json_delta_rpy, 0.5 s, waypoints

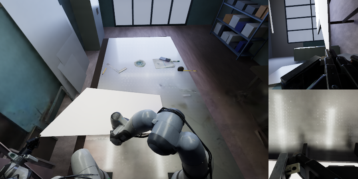R 325 175 14, -2 1 -100, -8 100 2, 88. L 307 854 65, 96 -28 -2, 0 6 -100, 5. Camera -128 31 1109, 68 1 -73, 1 -100 -1

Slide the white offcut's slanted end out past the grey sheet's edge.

{"right": {"position": {"x": 1.1, "y": 23.5, "z": -2.2}, "rotation": {"roll": -1.2, "pitch": -1.2, "yaw": -1.5}}, "left": {"position": {"x": -2.7, "y": 32.0, "z": -7.9}, "rotation": {"roll": -1.1, "pitch": 0.0, "yaw": 2.7}, "grip": 0.00}}
